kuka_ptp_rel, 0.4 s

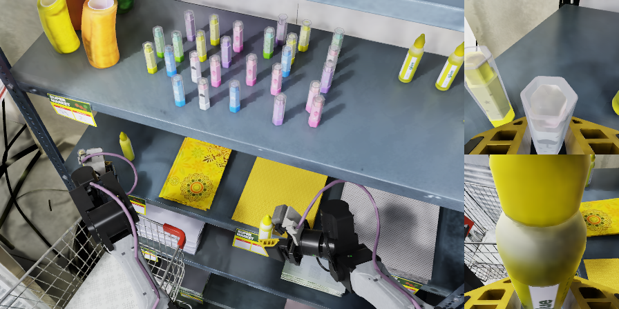R joints 31 76 37 7 -48 -23, 228 59 167, 10 93 -35, 99 -11 -2, 28. L joints 47 125 54 49 21 8, 398 561 31, 85 39 -36, 42 -91 1, 23. Camera -223 32 1124, 56 13 -82, 23 -97 0

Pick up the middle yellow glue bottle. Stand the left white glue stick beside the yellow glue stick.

R: PTP_REL {A1 0.00, A2 0.00, A3 0.00, A4 0.00, A5 0.00, A6 0.06}
R: GRIP(18.0)
L: PTP_REL {A1 -0.04, A2 -0.28, A3 -0.35, A4 -0.36, A5 -0.18, A6 0.36}
L: GRIP(45.4)
